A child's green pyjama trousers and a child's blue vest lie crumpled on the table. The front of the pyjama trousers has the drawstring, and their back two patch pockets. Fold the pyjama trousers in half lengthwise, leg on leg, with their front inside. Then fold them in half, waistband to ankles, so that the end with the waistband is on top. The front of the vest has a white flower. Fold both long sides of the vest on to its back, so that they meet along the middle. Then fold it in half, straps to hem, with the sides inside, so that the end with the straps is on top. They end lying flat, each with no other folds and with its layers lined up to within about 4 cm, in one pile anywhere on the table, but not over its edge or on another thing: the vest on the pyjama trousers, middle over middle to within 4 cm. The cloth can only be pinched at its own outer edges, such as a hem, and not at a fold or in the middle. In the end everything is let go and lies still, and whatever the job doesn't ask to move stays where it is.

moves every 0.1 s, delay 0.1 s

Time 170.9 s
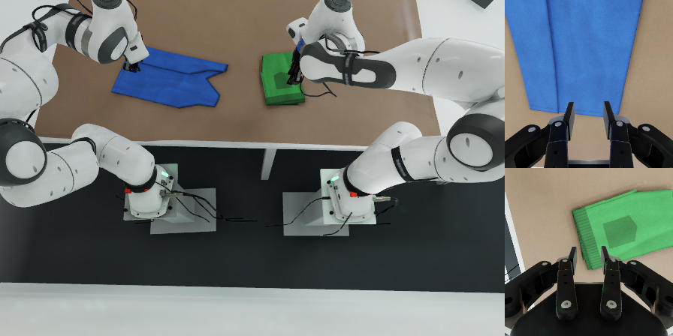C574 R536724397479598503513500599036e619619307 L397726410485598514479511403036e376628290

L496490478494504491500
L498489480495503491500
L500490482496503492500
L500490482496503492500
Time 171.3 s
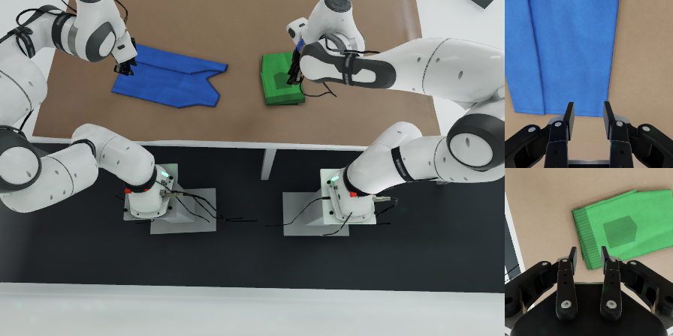C574 R536724397479598503513500599036e619619307 L393725405490599508479505402036e373630287

L500490483497503492500
L501490484497503492500
L501490485497502492500
L501490485497502492500
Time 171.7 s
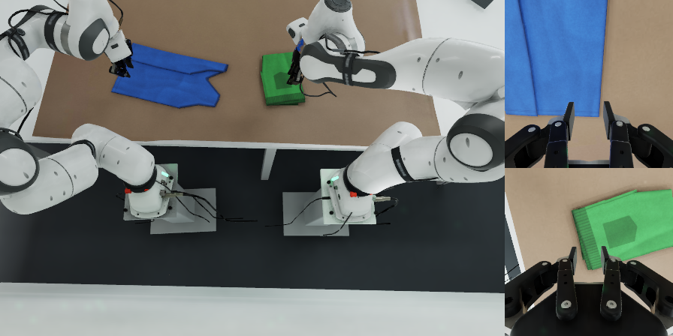C574 R536724397479598503513500599036e619619307 L390724402493600503479501402036e372631285

L501490486498502492500
L503490488499503493500
L505491489500503494500
L507492490500502494500
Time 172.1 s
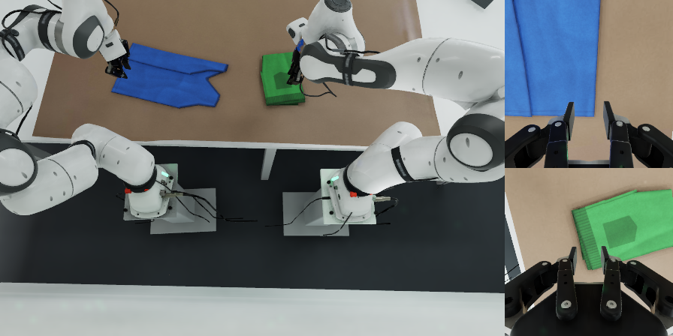C574 R536724397479598503513500599036e619619307 L388724400495600500479499402036e371632285

L508492491500502494500
L508492491501502494500e494509487
L507492492501502495500e494509487
L505493493501502496500
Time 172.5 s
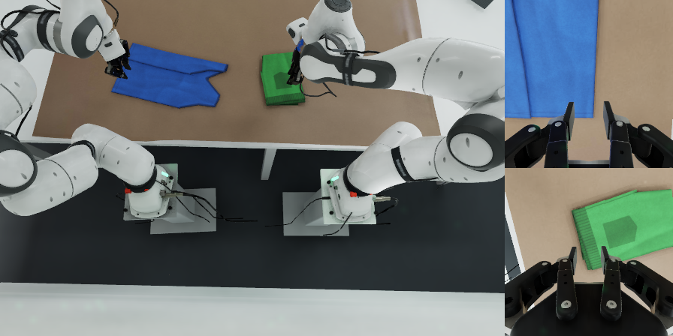C574 R536724397479598503513500599036e619619307 L389723400496600499478499402036e370632284

L504495494501501497500
L503499496
L502502498
L501504499
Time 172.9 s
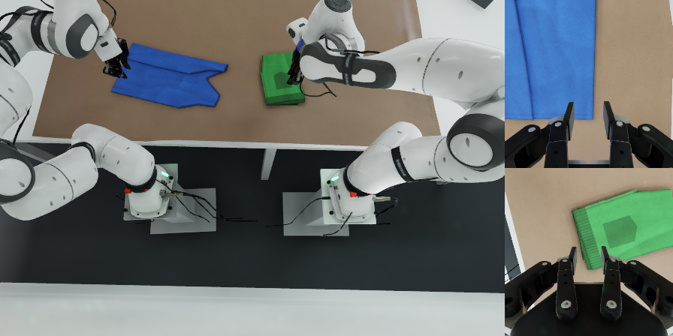C574 R536724397479598503513500599036e619619307 L390720398500600501477501403036e369634281

L500505499
L500503501
L499502502
L499501502
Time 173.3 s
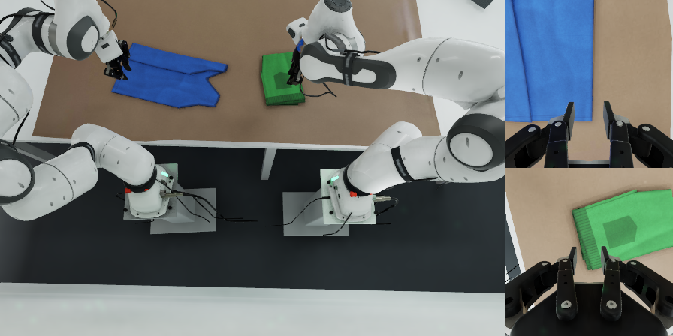C574 R536724397479598503513500599036e619619307 L390721397500600500477500403036e369634281

L499501503
L499501503
L499501503
L499501502
L499501501
L499501501
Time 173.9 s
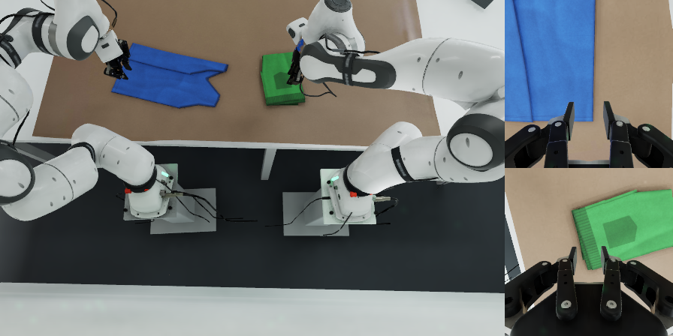C574 R536724397479598503513500599036e619619307 L390721398500600501477501403036e369634281

L499501501
hold
L507513498498500501500
L514525496496500501500
L521536494494500502500
L526541493493500502500
L529542494492500502500
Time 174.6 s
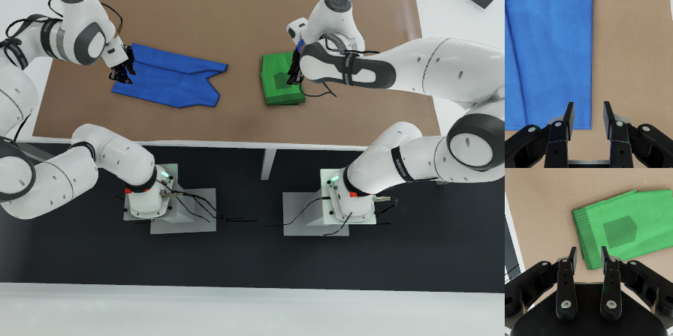C574 R536724397479598503513500599036e619619307 L393728396500600498477498403036e370633283

L531541495492500503500
L528542496492500503500
L524541496493500503500
L518531498495500502500
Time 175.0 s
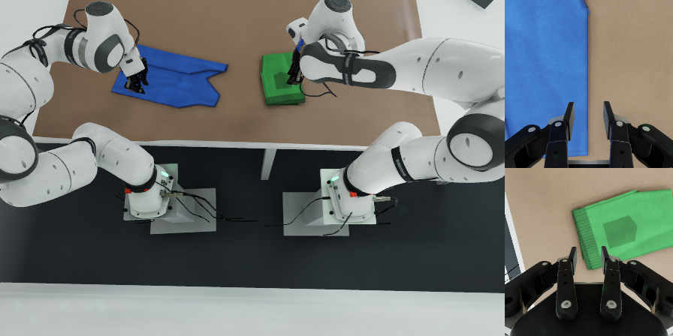C574 R536724397479598503513500599036e619619307 L400741394498600492476492403036e372628292

L512527499496500501500
L508524500
L507522499
L507520499
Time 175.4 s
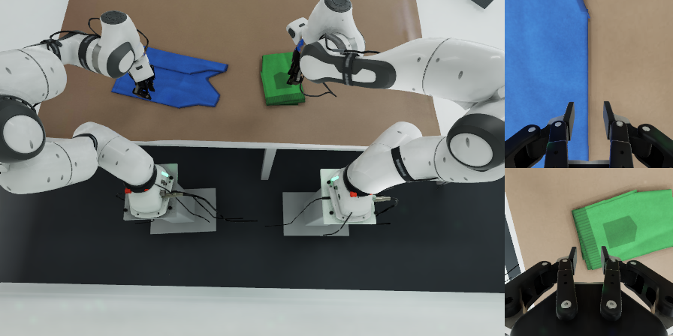C574 R536724397479598503513500599036e619619307 L403749393497599489476489403036e376625300

L506515499
L506513500
L505511501
L505511501
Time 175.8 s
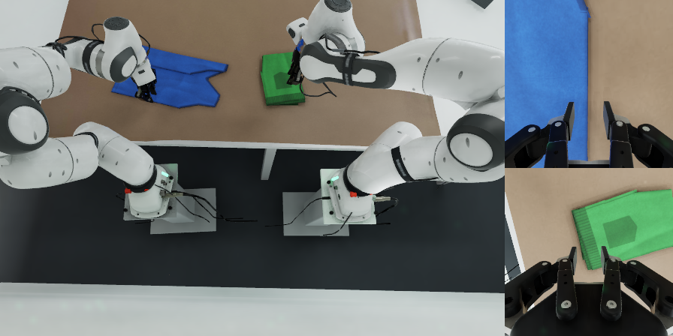C574 R536724397479598503513500599036e619619307 L403754392497599489477489403036e377624303

L505512501e498498517
L505512501e498498518
L504511501
L503508502
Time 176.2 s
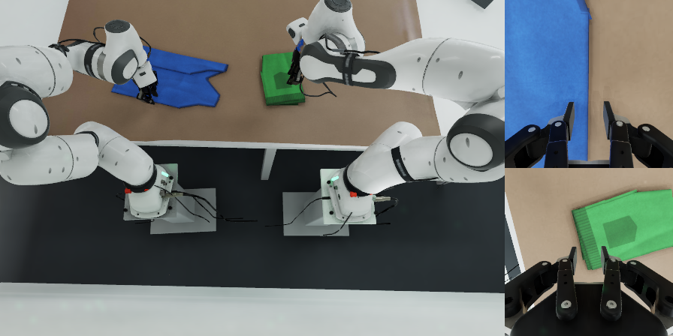C574 R536724397479598503513500599036e619619307 L404757392499599488477489403036e377623305

L501505502500501503500
L501503502500501503500
L501502502
L501502502
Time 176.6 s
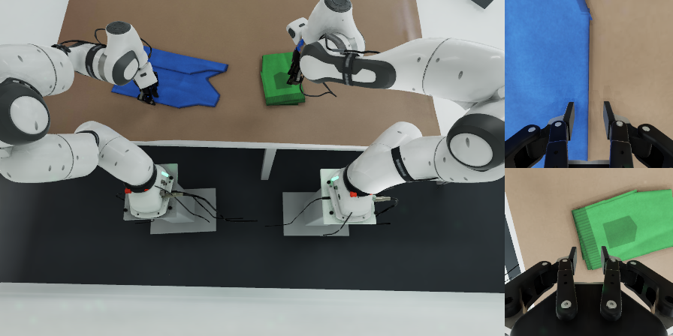C574 R536724397479598503513500599036e619619307 L404758392499599488477488403036e377623307

L501502502
L501501502
L501501502
L500500502
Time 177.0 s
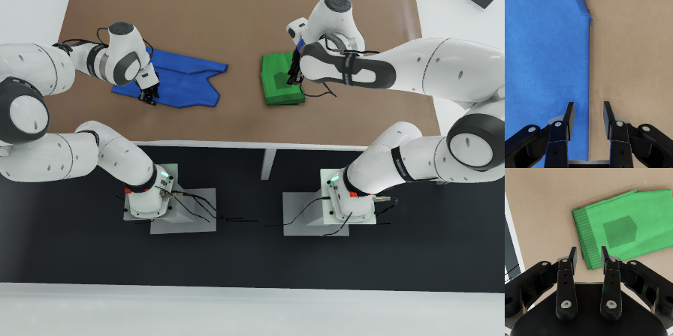C574 R536724397479598503513500599036e619619307 L404758392497599488477488403036e377623307

L499500503
L498499503
L498498503
L499498502
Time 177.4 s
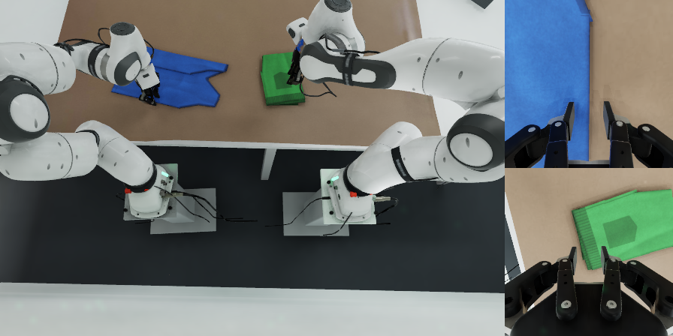C574 R536724397479598503513500599036e619619307 L404759392497599488477488403036e377623308

hold
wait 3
L500500499
L500501499
L500501499499500500463
